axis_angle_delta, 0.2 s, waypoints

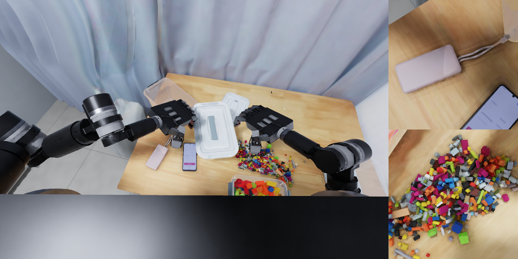R 436 -256 246, -5 70 -71, 77 -43 -48, 117, tips -37 84 168, 60 208 225, 64 237 201, 61 255 169. L 455 84 261, -30 -63 -72, -86 -15 49, 114, tips -31 -93 163, 33 -210 208, 42 -241 185, 40 -258 152. Base. Camera 114 1 914, 50 1 -86, 1 -100 0

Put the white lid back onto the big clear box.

right position: 0.0 0.0 0.0; rotation: -0.14 0.85 0.51 0.2; thumb: 0.1 0.0 0.0; index: 0.0 0.0 0.0; middle: -0.1 0.0 0.0; ring: 0.0 0.0 0.0
left position: 0.0 0.0 0.0; rotation: 0.29 0.54 0.79 0.2; gripper: 11.3; thumb: -0.1 -0.1 -0.2; index: 0.1 0.0 0.0; middle: -0.1 0.0 0.0; ring: -0.1 0.0 0.0
base: 0.1 0.3 2.2
